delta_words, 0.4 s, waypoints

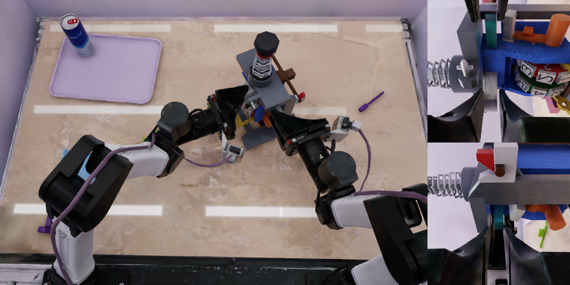R 129 749 362, -37 -2 93, -1 100 1, 17. L 55 749 420, 93 0 36, 0 100 0, 16. Camera 907, -2 93 37, 100 2 0

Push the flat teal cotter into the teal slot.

R right 12 down 3 near 24 tipaway 0 close 1 L close 16
